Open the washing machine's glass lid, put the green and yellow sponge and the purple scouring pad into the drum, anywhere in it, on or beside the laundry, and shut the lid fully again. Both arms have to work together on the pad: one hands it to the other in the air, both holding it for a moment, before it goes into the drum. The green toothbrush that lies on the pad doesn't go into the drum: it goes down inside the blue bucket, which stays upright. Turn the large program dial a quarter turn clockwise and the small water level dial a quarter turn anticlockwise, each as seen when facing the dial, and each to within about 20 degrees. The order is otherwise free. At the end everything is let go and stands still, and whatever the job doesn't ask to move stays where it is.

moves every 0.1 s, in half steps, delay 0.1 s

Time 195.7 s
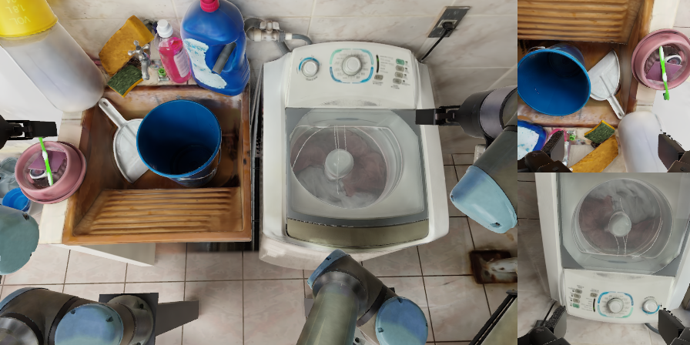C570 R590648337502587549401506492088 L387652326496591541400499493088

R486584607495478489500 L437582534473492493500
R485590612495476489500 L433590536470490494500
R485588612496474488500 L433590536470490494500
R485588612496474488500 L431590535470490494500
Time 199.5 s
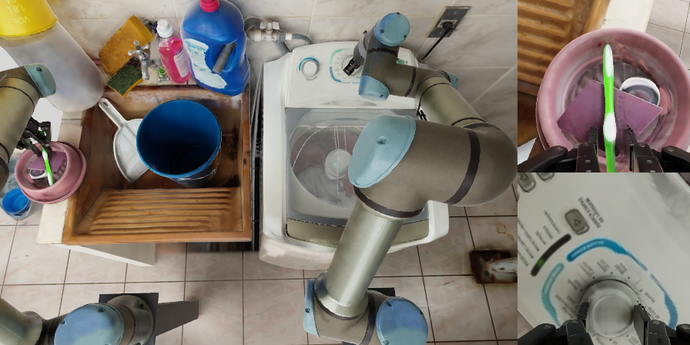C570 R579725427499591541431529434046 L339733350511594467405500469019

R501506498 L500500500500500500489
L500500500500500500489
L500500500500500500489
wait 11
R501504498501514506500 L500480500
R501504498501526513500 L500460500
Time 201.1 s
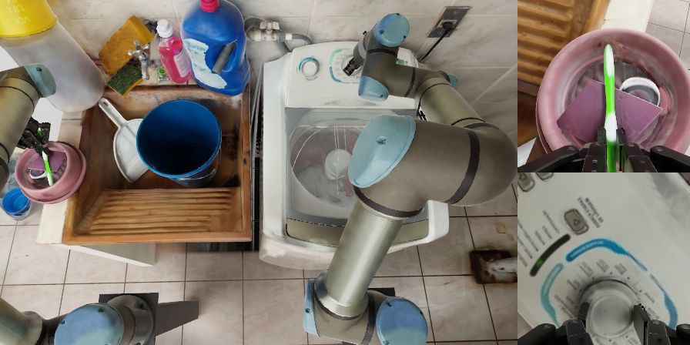C570 R579726427499591541429529435046 L339733350511594467405500469011

R501504498501546520500 L505424503
R500504500499556526500 L509406504
R500504500500572532500 L532410510504500501490
R500504500499578536500 L552428517506502502490
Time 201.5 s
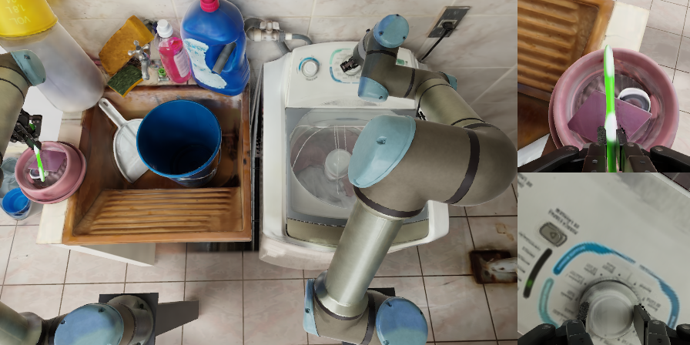C570 R579726427499591541408516463046 L341718350511594468405500469011

R500502500500586539500 L590464529510502502490
R500502500498588540500 L613490534510502502490
R500502500498588540500 L635514541515502503490
R502502501498586538500 L639520542514502505490
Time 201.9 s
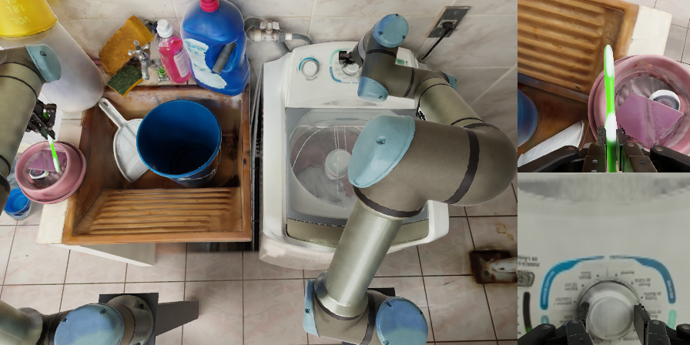C570 R579726427499591541402491518046 L359715356508596474405500470011

R502502501499576533500 L643524544514502505490
R504502501498568530500 L642524541514500505490
R503502500500552524500 L641524543515500503490
R503502500499544519500 L642524541515502503490
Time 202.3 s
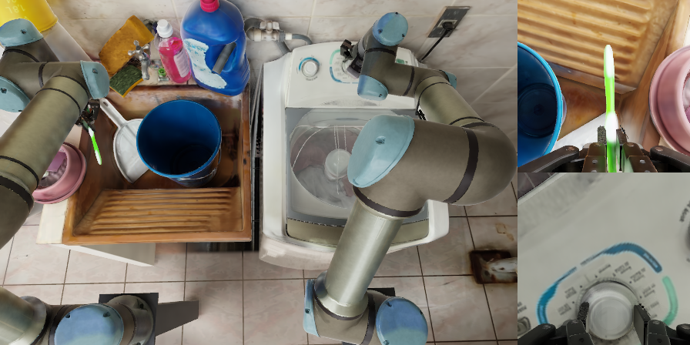C570 R579726427499591541420475554046 L382719363505598482404500470011

R503502500500524510500 L644524543515502503490
R503502500499510504500 L642524541514502505490
R503502500 L639524542514502505490
R503504500 L638526541514502505490
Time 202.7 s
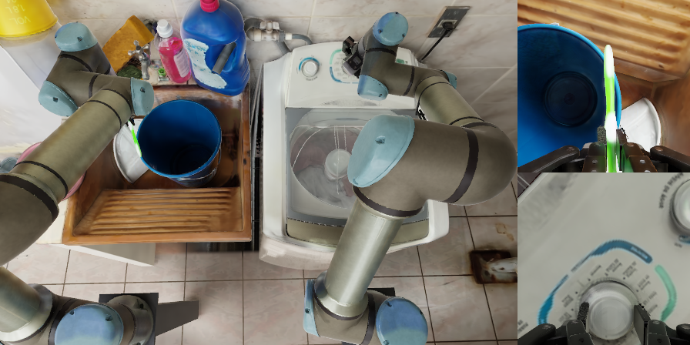C570 R579726427499591541430470565046 L411723372502600492404500472011

R503502500 L619524535512502504490
R503502500 L601520530510500502490
R503502500 L567514520506500502490
R503502500 L548508515
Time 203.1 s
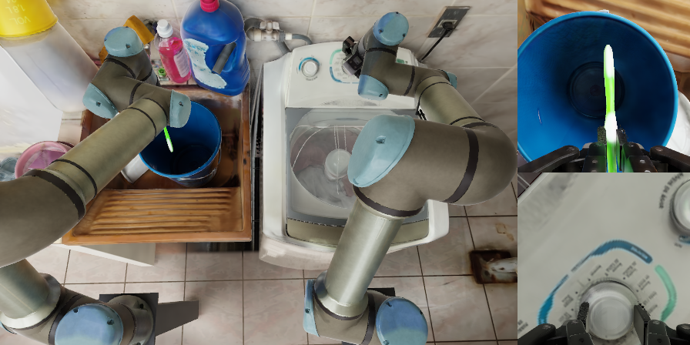C570 R579726427499591541430470565046 L429727377501600498404500472011

R503502500 L521504508
R503502500 L512502504
R503502500
R503502500
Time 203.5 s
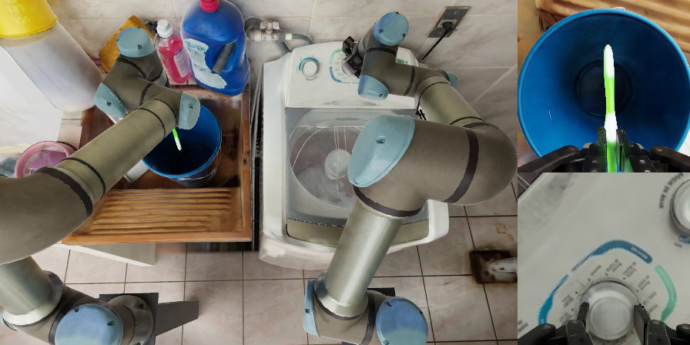C570 R579726427499591541430470565046 L433728379500600499404500472011

R503502500
R503502500
R503502500
R503502500
R503502500
R503502500
R503502500
R503502500
R503502500
R504496501498500499540 L500516500
R503490502498500499540 L500534500
R502472494500500500540 L500574500
R499458484502500501526 L500600500
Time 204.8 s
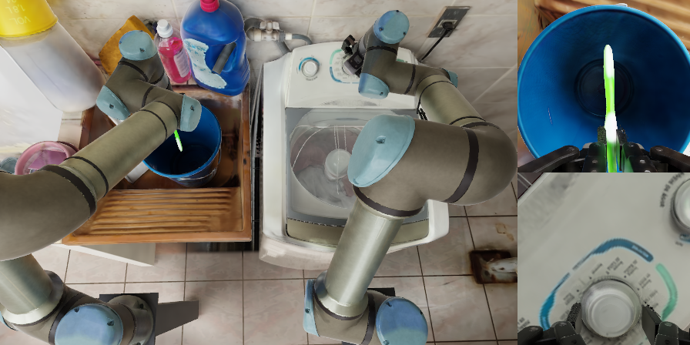C570 R579725427500591540430471565068 L433732379500600499404500472011

R486440471502500501513 L500628500
R474438464 L501634498
R438454471501498498500 L500640497
R412474479 L500640497
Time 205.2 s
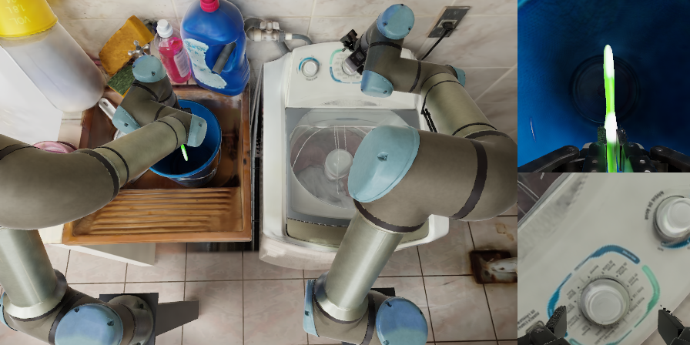C570 R576716422499591541430470565087 L434754379500600499404500472011

R389494488 L498642499
R386498488501498498500 L498642499
R389502490 L498632496
R398504489498496499500 L498624499
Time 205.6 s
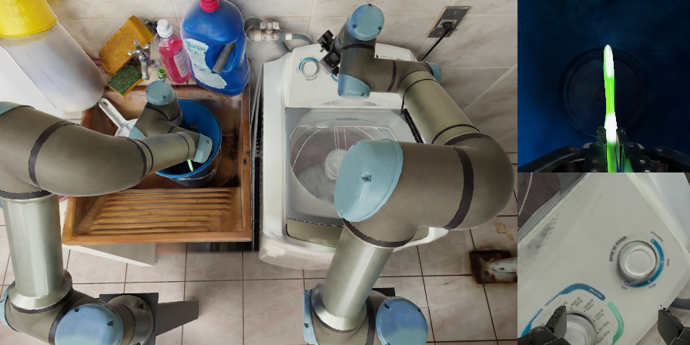C570 R554714420500591541429471564087 L433783379500600499404500472011

R426504494 L500600500
R446500496 L499582502
R477500498 L500558500
R488498499 L500548500
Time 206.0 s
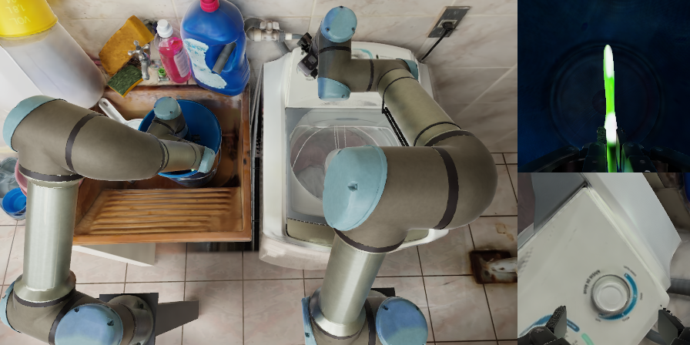C570 R543715418500591540428472563087 L433799379500600499404500472011

L500536500
L500530500
L499516502502500501529
L500506500502500501529
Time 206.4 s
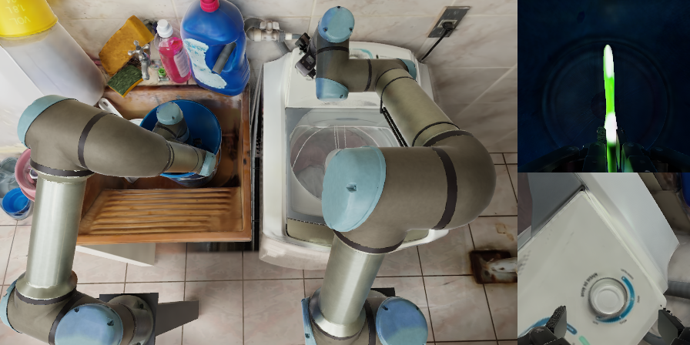C570 R543715418500591540428472563087 L433804379500600499404500472011

L500500500502500501529
L500500500500500500517
L500500500500500500505
hold
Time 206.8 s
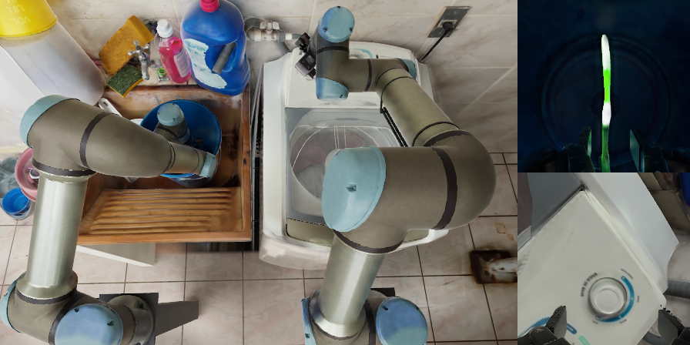C570 R543715419500591541428471563087 L433805379500600500404500472040

hold
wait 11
R501514506501500498488 L500484500
R501530513501500498488 L500466500
R502544518501500498478 L500426503
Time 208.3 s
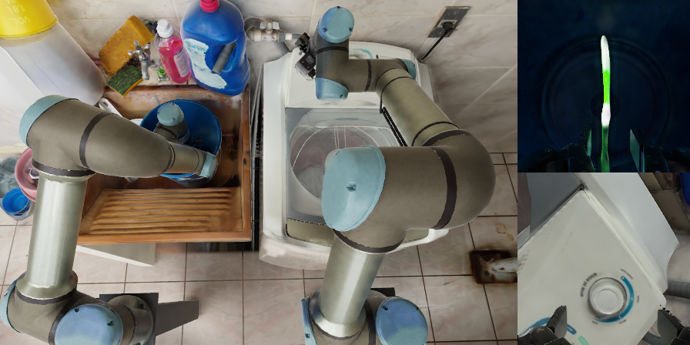C570 R543717420500591541428471563075 L433803379500600500404500472041

R501548520500500500489 L500400503
R502542518500500500490 L500372503
R501536516 L500364500
R501528513 L500358503
